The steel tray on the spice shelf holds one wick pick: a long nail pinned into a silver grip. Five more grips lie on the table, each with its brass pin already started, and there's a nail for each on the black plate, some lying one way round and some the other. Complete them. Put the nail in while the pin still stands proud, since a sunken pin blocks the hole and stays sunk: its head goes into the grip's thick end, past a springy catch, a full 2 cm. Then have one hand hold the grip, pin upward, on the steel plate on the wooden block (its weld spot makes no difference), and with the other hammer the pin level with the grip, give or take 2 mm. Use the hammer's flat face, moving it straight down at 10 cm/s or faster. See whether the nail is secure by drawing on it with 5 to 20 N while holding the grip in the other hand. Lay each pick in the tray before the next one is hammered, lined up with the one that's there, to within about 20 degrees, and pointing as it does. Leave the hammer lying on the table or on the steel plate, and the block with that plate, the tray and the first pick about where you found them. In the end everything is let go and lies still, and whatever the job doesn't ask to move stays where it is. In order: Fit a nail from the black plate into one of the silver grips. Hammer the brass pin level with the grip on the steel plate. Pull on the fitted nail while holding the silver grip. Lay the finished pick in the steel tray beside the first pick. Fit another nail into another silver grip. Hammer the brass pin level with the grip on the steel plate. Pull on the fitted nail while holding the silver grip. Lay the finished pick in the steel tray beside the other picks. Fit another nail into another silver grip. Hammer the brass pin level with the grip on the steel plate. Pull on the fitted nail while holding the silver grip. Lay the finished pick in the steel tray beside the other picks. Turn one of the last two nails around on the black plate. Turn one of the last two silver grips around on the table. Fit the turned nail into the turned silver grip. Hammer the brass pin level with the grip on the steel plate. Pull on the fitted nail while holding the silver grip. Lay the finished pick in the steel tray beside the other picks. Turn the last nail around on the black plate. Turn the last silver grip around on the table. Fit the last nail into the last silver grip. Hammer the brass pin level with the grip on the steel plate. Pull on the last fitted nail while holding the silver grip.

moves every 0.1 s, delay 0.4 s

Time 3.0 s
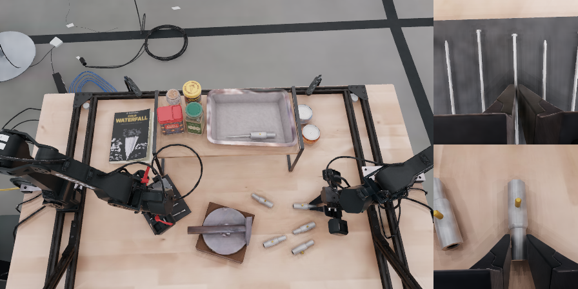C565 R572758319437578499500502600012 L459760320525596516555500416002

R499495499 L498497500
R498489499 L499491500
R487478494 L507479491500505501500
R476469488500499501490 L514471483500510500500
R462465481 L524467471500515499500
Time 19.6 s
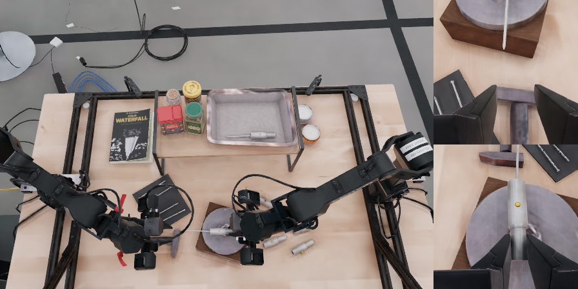C565 R510737296440580497497501600012 L472743295565576501502500400029

L514508499
L509505499
L504503500
L502500500
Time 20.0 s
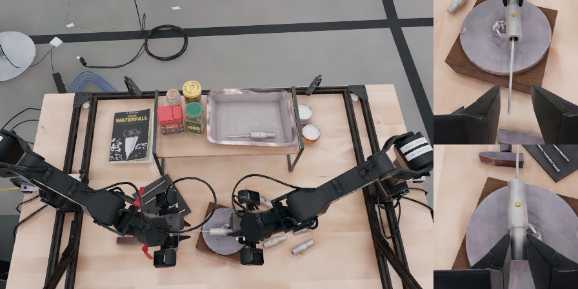C565 R510737296440580497497501600012 L484739296565576502503501400025

hold
hold
hold
hold
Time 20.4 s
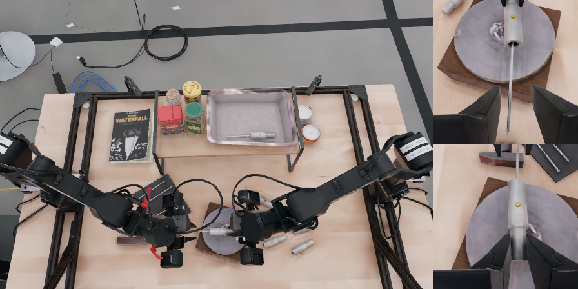C565 R510737296440580497497501600012 L487741296565576502502500400025

hold
L501500500500500499475
L501499500500500500475
L501500500500500500488
hold
L496501500
L492500500
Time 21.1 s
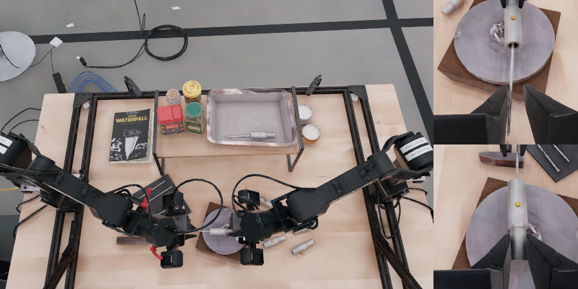C565 R510737296440580497497501600012 L487741296565576502502500400008

L490501501
R501502500 L489501500
R502503500 L493502500
R502502500 L497502500
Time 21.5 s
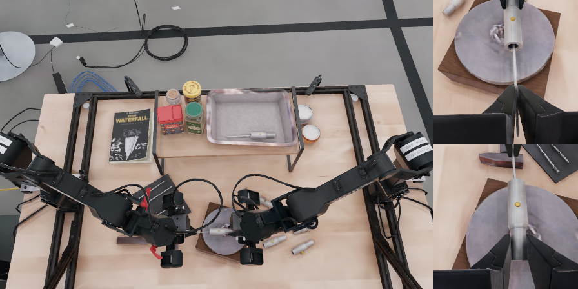C565 R510737296439579497497501600012 L487740296566575502502500400002

R503503499 L498503500
R503503500 L497503500
R503503500 L498502500
R503504500 L497504501
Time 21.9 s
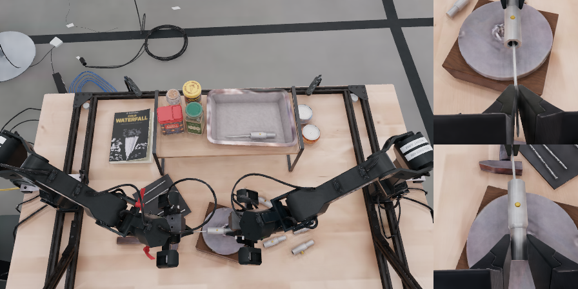C565 R509736297437578497498502600012 L485739296567574502503500400002

R503503500 L497503500
R504504500 L497503500
R503503500 L498503500
R503504500 L498503500
R503503500 L497502500
R503503500 L497503500
R503503500 L498503500
R503504499 L498503500
R503503500 L497504500
R503503500 L498503500
R503503500 L500503500
R503503500 L503503500
R503503500 L508502500
R502502500 L512502500
L509501500500500500514
L505501500500500500506
L501499500500500500511
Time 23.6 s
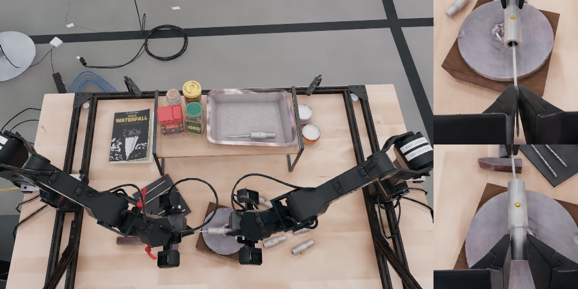C565 R509737297438579498498501600012 L486740296566575502503500400002

L498498500499500500506
R507498501 L490494501499499501508
R513495502 L483490502
R521489512 L475495512500494505500
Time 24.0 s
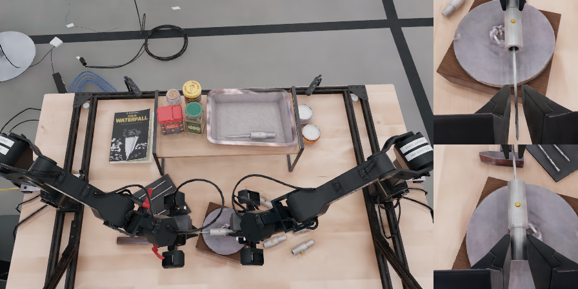C565 R510737296440580497497501600012 L488741296565576502502500400009

R525481522 L470502521500489508500
R524473535500501499490 L468512532499483512500
R521469542 L469520537498480514500
R520467545500500498490 L469523540496479515500
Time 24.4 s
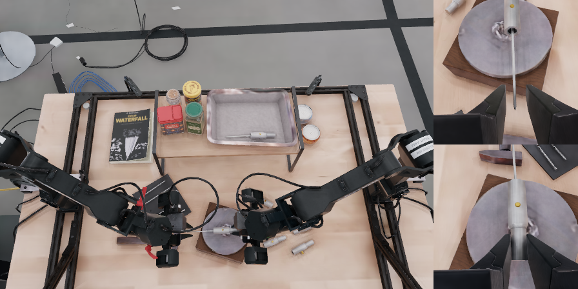C565 R514736297439579497497501600012 L483738296564577502504500400016

R520469545 L469523540495479515500
R519469548 L470522538495480514500
R519470549500500499490 L470522535494480513500
R519474553 L477516527495485510500
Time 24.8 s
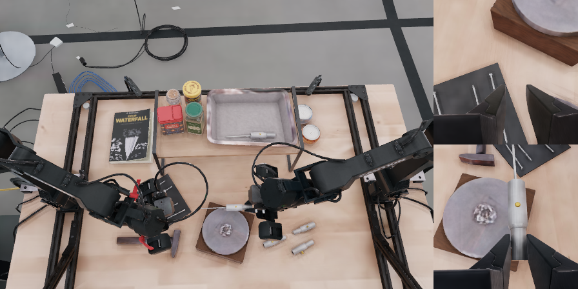C565 R522724312440580498499501600012 L470743308549586514527501404016

R518477556500500498490 L485510518496490506500
R515485559 L494505508498496503500
R513491560 L498502503
R509500561500499498490
